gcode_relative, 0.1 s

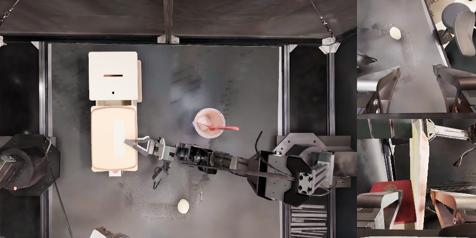R 81 125 100, 17 98 11, 1 -12 99, 40. L -187 121 217, -15 -51 -85, -96 29 -1, 52. Camera 148 0 826, 0 -4 -100, 0 -100 4

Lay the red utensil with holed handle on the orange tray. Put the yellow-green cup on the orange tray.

T1 G91 G1 X-2.7 Y-19.7 Z1.0 A-0.2 B0.0 C0.1 S40.5
T2 G91 G1 X5.1 Y-13.6 Z-12.3 A0.6 B-0.2 C0.4 S52.8
